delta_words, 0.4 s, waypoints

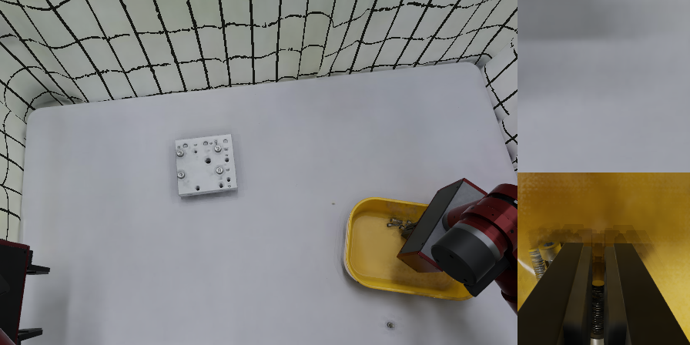R 316 691 98, 0 100 2, -60 2 -80, 4. L -322 589 -19, 0 100 0, -5 0 100, 78. Camera 720, 3 95 30, 100 -3 0

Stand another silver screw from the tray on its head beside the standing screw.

R right 4 up 35 near 5 tipaway 19 ccw 15 close 4
